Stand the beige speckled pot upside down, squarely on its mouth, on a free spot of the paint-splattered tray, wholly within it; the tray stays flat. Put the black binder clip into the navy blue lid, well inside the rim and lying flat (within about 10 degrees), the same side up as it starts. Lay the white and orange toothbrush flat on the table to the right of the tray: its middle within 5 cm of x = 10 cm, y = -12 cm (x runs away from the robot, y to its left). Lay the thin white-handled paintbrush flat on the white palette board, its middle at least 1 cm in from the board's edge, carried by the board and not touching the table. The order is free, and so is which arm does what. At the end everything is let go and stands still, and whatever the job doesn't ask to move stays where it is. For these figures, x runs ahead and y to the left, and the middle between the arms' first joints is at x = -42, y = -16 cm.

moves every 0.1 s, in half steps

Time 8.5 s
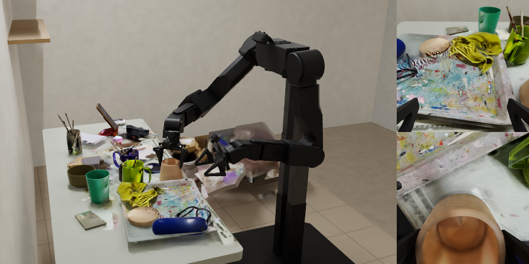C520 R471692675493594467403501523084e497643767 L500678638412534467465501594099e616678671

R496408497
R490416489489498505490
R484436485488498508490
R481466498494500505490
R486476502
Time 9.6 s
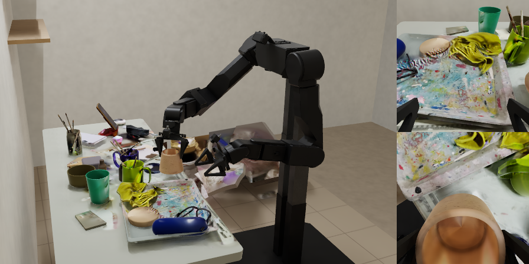C520 R471681674492593463402500522084e496641768 L500678638412534467465501594099e616678671

hold
hold
R501496502486500504490 L494496507515506499500
R503490501472500506490 L489492514530512499500
R508492507468500506490 L487482510533512500500
R511506510471500505490 L482466500532510503500
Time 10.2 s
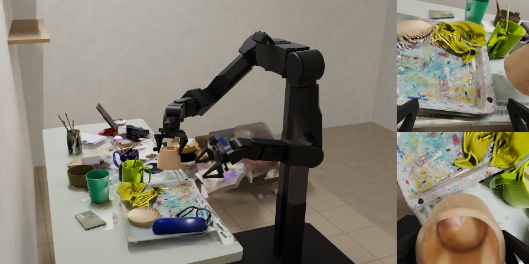C520 R469677673488583445402500522084e497644774 L499680644411543484473478594099e615678670

R514504507469500505490 L480464500531510505500
R511494504468500506490 L482470500530510503500
R511494506468500506490 L486478502533512500500
R510498507468500508490 L482480500533512500500
R510498507469500505490 L483486497533510500500
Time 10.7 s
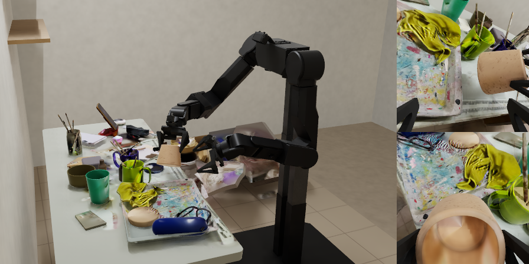C520 R470673673483561422402500522084e502650784 L495673649410543510485448584099e609678668

R510500507469500505490 L484492499532510498500
R509496505468500508490 L484494503534512497500
R510500507469500505490 L481490502537512498500
R511500506469500505490 L481490502537510498500
R507502506469502505490 L481492502537510498500
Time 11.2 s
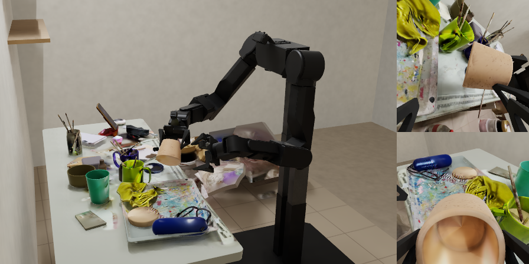C520 R471669673480532407402500522084e508655790 L493670652414537535494424565099e603677666

R507502506469502505490 L481492507537512498500
R505508506471502505490 L479492508537510498500
R502514508473502504490 L479490512539512497500
R500516509473502504490 L480492514539512497500
R502516508472502502490 L478490510539512497500
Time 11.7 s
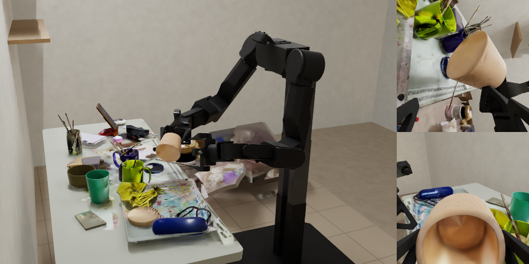C520 R471663674478500402402499522084e512658791 L490668656420524555498407538099e596677665

R504514505472502502490 L477490513541512498500e477492480
R504518503475502503490 L478490510537510498500e485492472
R505516497478502501490 L486504513524512495500
R509514491482500500490 L488498503522510499500
R513510490482498500490 L485494505523508498500e489492476
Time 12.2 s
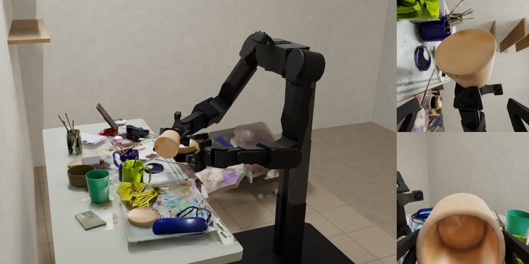C520 R470662676478477405403499523084e514660791 L487664660425505566501400509099e592676663

R511512490482500500490 L483492506525508497500e489490472
R509512491480500500490e519518474 L489502510518512496500
R511516490488500499490 L490500502514506498500
R508520489497502495490 L491500500506502499500
R512520492 L495498498e500494482
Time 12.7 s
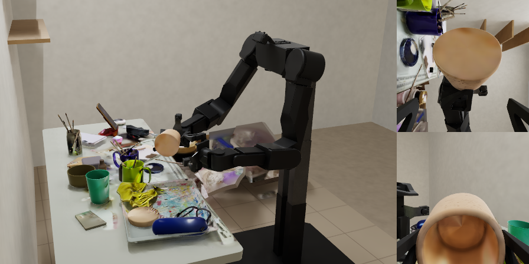C520 R470661676479466408403499522084e515661788 L485664661428498570500400496099e591675660

R512516492 L494498496e500494480
R512516492 L497506499
R512514492 L497504495
R510512493 L496500495
R506506495 L496498497
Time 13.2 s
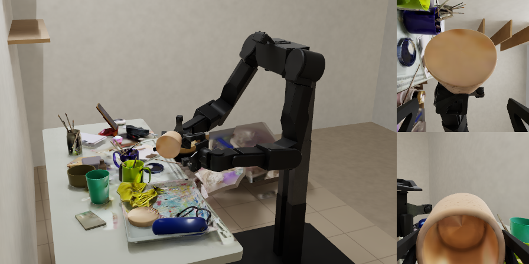C520 R472662675479467408403500522084e516662787 L485664661429497570500400496099e591675659

R501502497
hold
hold
hold
hold
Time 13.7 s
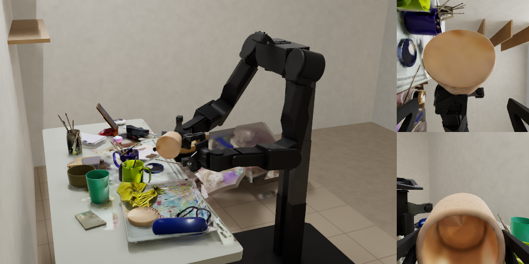C520 R472663675479467408403500522084e516662787 L485664661429498570500400496099e590674659

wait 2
L479506521
L461510538501502497500
L463506539
L468498544
L469500539e480498505
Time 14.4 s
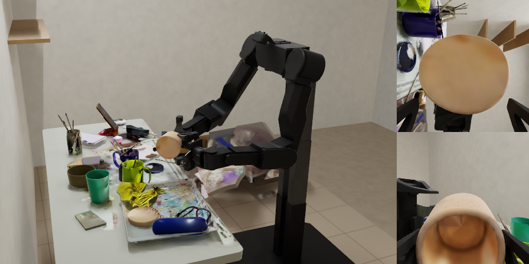C520 R472663675479467408403500522084e516662787 L478665666429499570498400497099e586674659

L478500533e487496500
L482496528
L483496521
L482496522
L483494526
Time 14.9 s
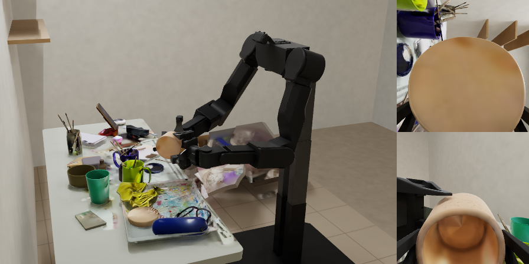C520 R472663675479467408403500522084e516662787 L474665670429499570498400497099e583673659

L485496525
L486498522
L486498522
L484496523
L488496521
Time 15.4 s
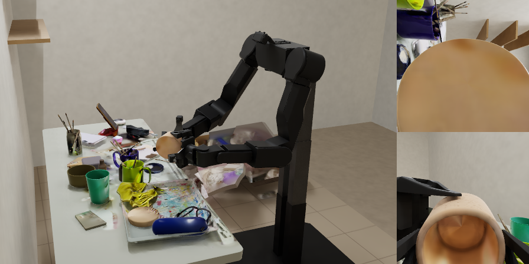C520 R472663675479467408403500522084e516662787 L472665673429499570498400497099e581673660

L492496517503502501460
L495498513503500501460
L496498511503500501460
L497500512503500501460
L497500512503500501460
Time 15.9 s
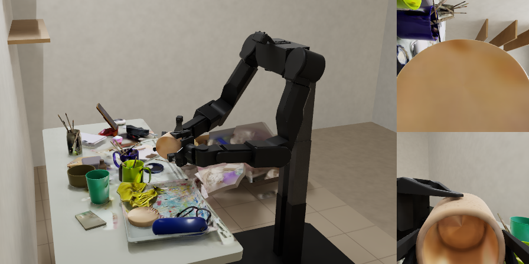C520 R472663675479467408403500523084e516662787 L471665673429499570499400497092e581673661

L497500512
L499500512
L500498509
L500500509
L500498509
L500500509
L500498509
L500498509
R504498498500498500517 L500498509
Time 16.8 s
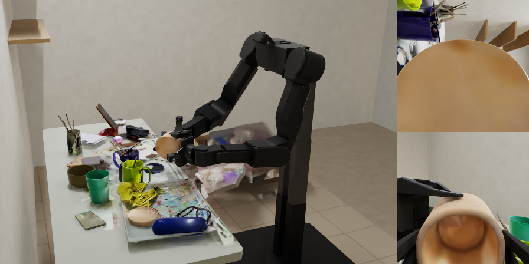C520 R471663675478467408403500523084e516662787 L471665673428498570499400496092e580673661

R504498498500498500517 L502498508
R502500499500500500516 L500498509
L503496501
L504496494
L504496494
L504496494
R506512528 L503496496
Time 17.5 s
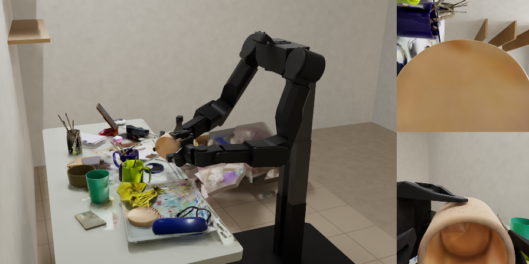C520 R472662675479466408403500523099e517662788 L470665675429498571498400495092e580673662

R513522556 L503494496
R519532577 L505496487492500502490
R517548589 L506500480484500503490
R511540576 L508500474482500504490
R493530570514496507460 L509500472480500505490
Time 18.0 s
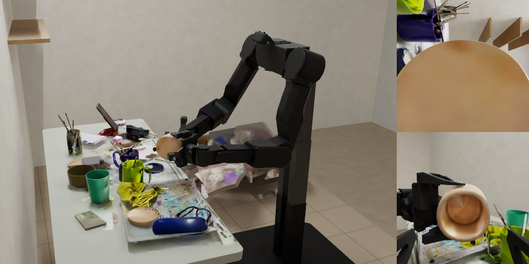C520 R476668689480467408402500521093e521663799 L472666672429503570500400504092e581673659

R478524572526490512460 L510498473477502507490
R472522562523494511460 L506496480485502505490
R466512560524494513466 L504496476483500506490
R473516559529488515482 L503496474478500506490
R476512549522492514495 L502496477484500503490
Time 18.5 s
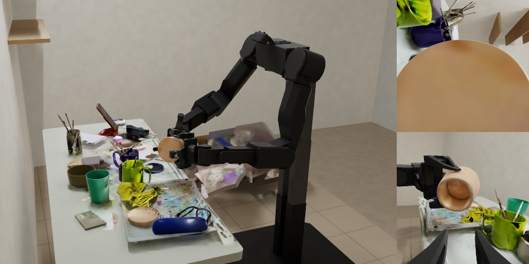C520 R473673702491484402401489510030e516655811 L474667667429511570504402520092e583671654

R463512563524496513500 L502492472483500506490
R470518567528490513500 L501492473477502508490
R469514556524494513500 L500492476483502506490
R460512565524496513500 L497492470483500506490
R466520569530492512500 L495492469479500508490
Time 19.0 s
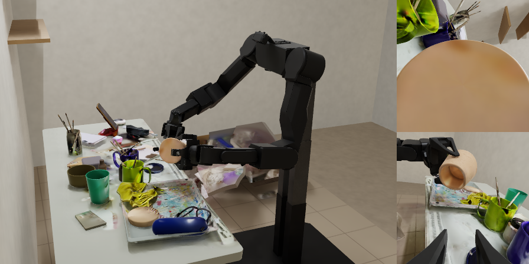C520 R470675713502501400402478498030e510646819 L476668662429519568509407535092e585670649

R465518563525496510500 L494494472482500504490
R454514572526498512500 L494496468482500504490
R464520574531492514500 L494498468478500506490
R465514563525496510500 L493502470486498502490
R458510571525498510500e490464525 L493502466484498503490
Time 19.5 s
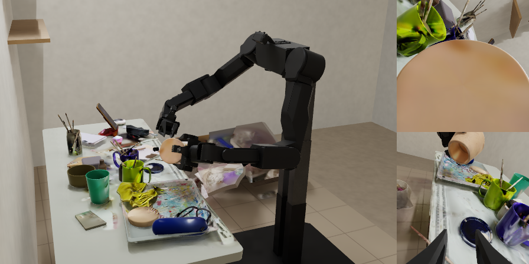C520 R465678726509522403406470485030e506636825 L476668657429526565513414549092e586668644

R464518574530492512500e488460521 L492506464480500505490
R461508563520500510500 L492502468486498502490
R452502571522500514500 L490502465484498503490
R462514580528492513500 L493504466478500506490
R465512567524496509500 L491502467484498503490
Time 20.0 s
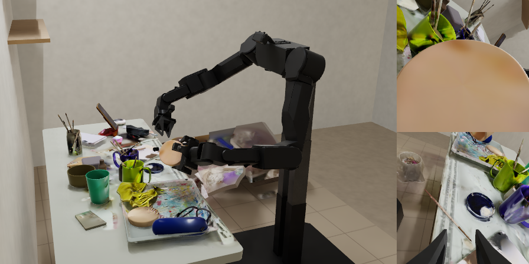C520 R460681739514541410411465470030e503628827 L476670652428533561517423562092e586666640

R458508571525500510500 L493502461486496502490
R464516579530494512500 L493506461480498505490
R468510568522498510500 L494502468484500503490
R461504573523498511500 L492502464484498503490
R465512581530494512500 L491502462478498506490
